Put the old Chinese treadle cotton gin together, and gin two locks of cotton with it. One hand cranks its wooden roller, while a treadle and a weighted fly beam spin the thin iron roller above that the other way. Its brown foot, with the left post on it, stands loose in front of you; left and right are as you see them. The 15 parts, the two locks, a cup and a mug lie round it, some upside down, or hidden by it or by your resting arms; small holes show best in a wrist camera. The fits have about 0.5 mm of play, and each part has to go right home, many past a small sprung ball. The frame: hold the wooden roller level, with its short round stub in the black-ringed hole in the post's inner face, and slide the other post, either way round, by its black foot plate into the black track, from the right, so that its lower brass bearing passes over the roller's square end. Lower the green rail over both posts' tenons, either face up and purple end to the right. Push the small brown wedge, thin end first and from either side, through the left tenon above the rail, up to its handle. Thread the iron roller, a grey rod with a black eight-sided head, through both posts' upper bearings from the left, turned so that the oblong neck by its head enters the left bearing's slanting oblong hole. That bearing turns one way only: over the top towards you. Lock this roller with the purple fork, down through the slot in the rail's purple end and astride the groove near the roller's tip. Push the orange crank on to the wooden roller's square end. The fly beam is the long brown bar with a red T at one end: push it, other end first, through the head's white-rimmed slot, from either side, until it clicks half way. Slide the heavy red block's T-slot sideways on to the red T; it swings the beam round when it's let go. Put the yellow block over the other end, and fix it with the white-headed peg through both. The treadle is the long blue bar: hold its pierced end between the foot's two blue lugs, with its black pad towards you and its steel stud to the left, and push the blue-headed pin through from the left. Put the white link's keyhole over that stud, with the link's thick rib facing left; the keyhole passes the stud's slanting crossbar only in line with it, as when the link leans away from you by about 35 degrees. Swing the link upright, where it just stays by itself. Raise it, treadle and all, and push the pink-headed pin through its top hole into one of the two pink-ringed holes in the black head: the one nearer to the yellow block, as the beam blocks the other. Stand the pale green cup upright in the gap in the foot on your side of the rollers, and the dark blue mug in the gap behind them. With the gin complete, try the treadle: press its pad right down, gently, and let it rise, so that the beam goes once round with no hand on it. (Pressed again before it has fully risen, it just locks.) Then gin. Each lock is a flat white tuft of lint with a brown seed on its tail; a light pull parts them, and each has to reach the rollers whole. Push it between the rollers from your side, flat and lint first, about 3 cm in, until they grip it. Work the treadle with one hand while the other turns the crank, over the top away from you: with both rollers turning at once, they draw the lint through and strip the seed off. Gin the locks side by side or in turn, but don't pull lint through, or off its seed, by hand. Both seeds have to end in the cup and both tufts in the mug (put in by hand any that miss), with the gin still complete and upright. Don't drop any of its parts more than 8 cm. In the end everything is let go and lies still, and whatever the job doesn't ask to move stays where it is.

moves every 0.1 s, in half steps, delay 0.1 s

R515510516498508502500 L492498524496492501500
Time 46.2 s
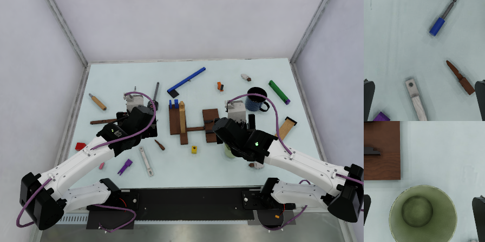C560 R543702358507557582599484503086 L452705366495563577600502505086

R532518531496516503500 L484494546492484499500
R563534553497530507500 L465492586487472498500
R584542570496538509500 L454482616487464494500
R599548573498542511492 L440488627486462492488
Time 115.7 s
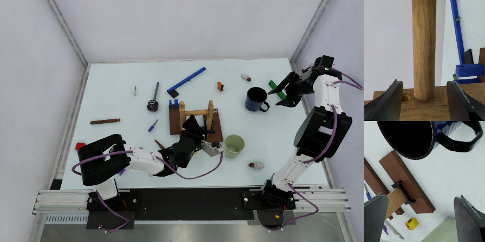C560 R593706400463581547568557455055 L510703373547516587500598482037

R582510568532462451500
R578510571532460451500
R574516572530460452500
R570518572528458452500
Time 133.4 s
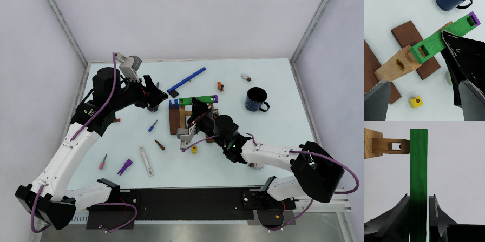C560 R503684379431503573496400501012 L478661375566532568573454450058

R499524504
R499528504
R499532504
R499530504
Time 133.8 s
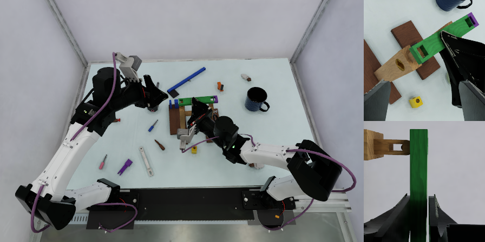C560 R503685379431501573498400499012 L478661375566532568573454450058

R497528505
R496528503495500497490
R496528503495500495490
R496526503495500495490
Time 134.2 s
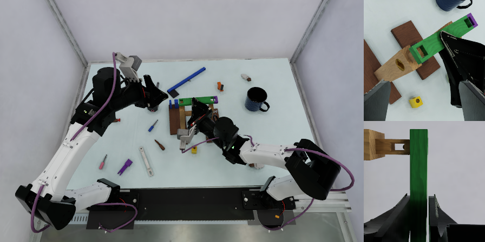C560 R503686379432500573499400499012 L478661375566532568573454450058

R496526503495498495490
R496522503495498495490
R496522501495498495490
R496522501495498495490
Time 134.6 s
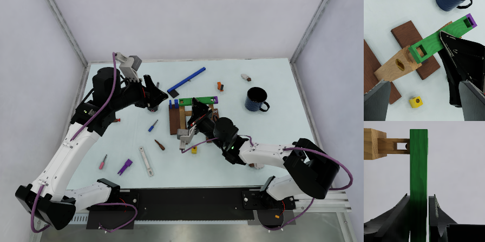C560 R503686380432500573499400498012 L478661375566532568573454450058

R496522501495498495490
R496522501495498495490
R496522501495498495490
R496522501495498495490
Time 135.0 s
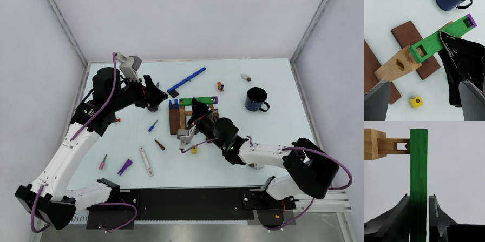C560 R503686380432499573499400498012 L478661375566532568573454450058

R496520501493498493490
R496520501493498493490
R496522501493498493490
R496520501493498493490
R498518500495498495490
R498516500498496498490
R497514496
R495516495
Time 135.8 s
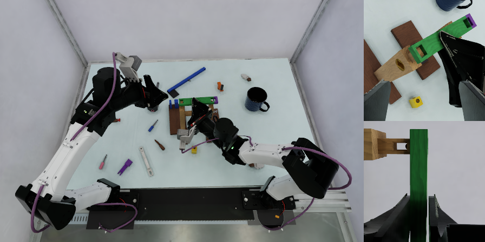C560 R503686380432498573500400498012 L478661375566532568573454450058

R493516495
R491514496
R491514498
R492514499
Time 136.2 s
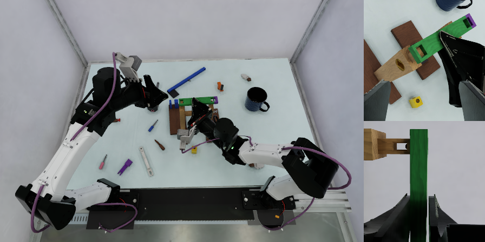C560 R503686380432498573500400498012 L478661375566532568573454450058

R494514503
R494514503
R494514503
R496514503
R496522499
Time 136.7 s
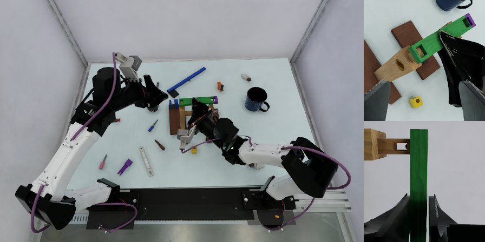C560 R503686380432498573500400497012 L478661375566532568573454450058

R493528497
R493536497
R493540497495498495490
R493544497493498493490
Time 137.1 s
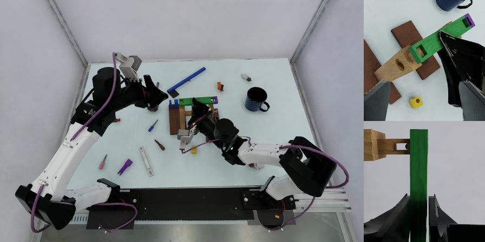C560 R503686380432495573502400496012 L478661375566532568573454450058

R493548497492498491490
R495554497490498490490
R495560497490498490490
R495560497488498488490
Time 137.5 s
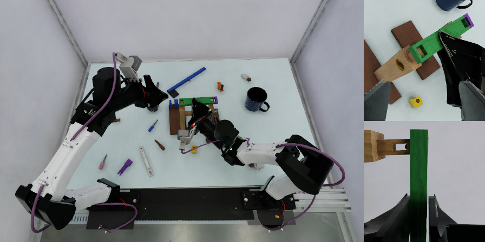C560 R503686380432493573504400494012 L478661375566532568573454450058

R495560497487498486490
R495558497485498484490
R493558497485498484490
R493560497485498484490
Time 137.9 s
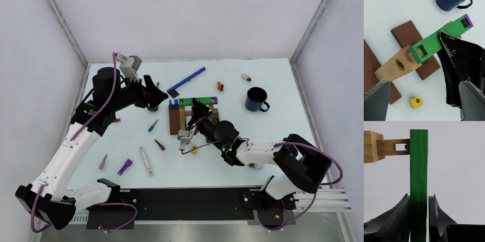C560 R503686380432491573505400493012 L478661375566532568573454450058

R493560497485498484490
R495558497485498484490
R495558497485498484490
R495560497485498484490
R495560497485498484490
R495560497485498484490
R495560497485498484490
R495560497485498484490
R495560497485498484490
R500500500500500500490
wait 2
R498504500
R500506500495500495490
R500508500492500491490
R502510500487502486490
R502508502485502484490
R502494500492502491490
R502472498
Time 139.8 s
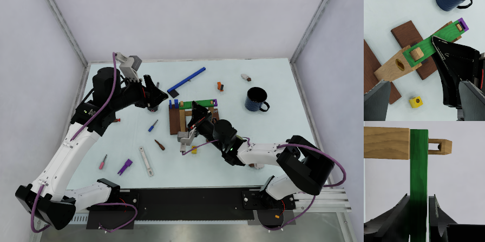C560 R503691380432504573496400501012 L478661375566532568573454450058

R499472496
R498472498503502506490
R500472502503502506490
R501472504503504506490
R501472506503504506490
R501472508503502506490
R503472508503504506490
R503470506503502506490
R500478502503502506490
R500486500503502506490
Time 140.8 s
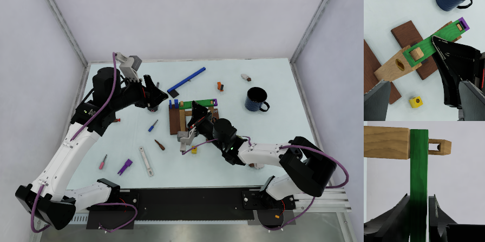C560 R503691380432505573495400502012 L478661375566532568573454450058

R500494500503502506490
R500500500503502506490
R500504500503502506490
R500510500
R500514502
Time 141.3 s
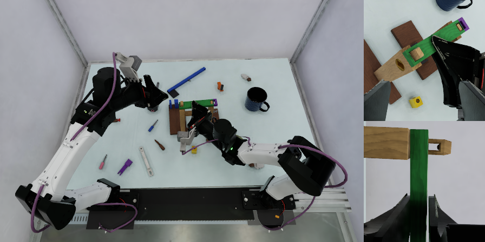C560 R503691380432503573496400501011 L478661375566532568573454450058

R502520502
R502520502
R500520500
R500520500495502497490
